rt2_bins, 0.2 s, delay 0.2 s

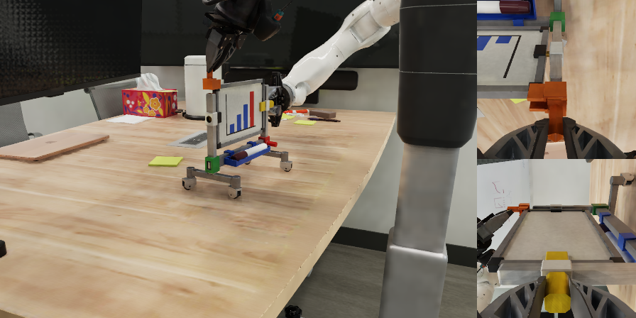R 351 -46 160, -9 100 0, -2 0 -100, 18. L 382 205 266, 53 -8 -85, 15 99 1, 11. Camera 28 880 294, 39 -88 -27, -91 -40 0

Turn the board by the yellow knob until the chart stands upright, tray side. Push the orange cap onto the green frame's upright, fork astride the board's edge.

0 128 128 128 128 128 128 255 128 128 124 128 128 128 255
